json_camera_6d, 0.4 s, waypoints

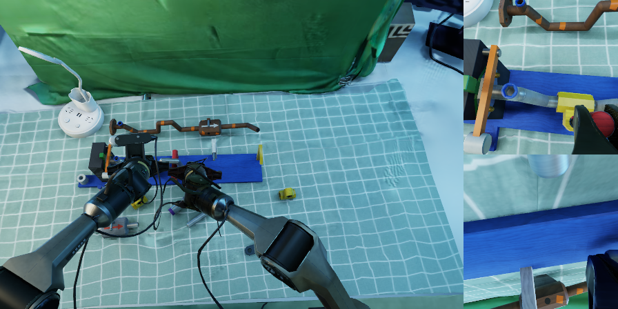R -108 36 943, -12 -24 96, -99 -8 -14, 0. L -237 20 849, -17 -17 97, 99 -7 16, 18. Camera 902, 2 -43 -90
{"right": {"position": [-0.108, 0.036, 0.943], "rotation": [-0.112, 0.968, 0.224, -0.986, -0.082, -0.142], "gripper": 0.000}, "left": {"position": [-0.237, 0.020, 0.849], "rotation": [-0.043, -0.983, -0.178, 0.985, -0.071, 0.156], "gripper": 0.018}}

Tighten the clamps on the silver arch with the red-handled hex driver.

{"right": {"position": [-0.114, 0.037, 0.941], "rotation": [-0.104, 0.969, 0.223, -0.983, -0.066, -0.174], "gripper": 0.000}, "left": {"position": [-0.236, 0.019, 0.847], "rotation": [0.208, -0.964, -0.167, 0.978, 0.209, 0.012], "gripper": 0.002}}
